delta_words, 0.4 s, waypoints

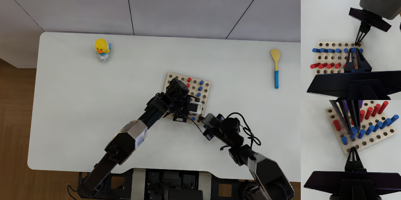R 210 1275 103, -59 63 51, 65 -1 76, 0. L 174 1235 129, 72 69 -13, -20 2 -98, 12. Camera 1302, 0 99 14, 100 0 0

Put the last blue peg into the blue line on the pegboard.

R right 1 down 8 near 3 tipnear 1 L right 1 down 11 tipnear 1 close 12
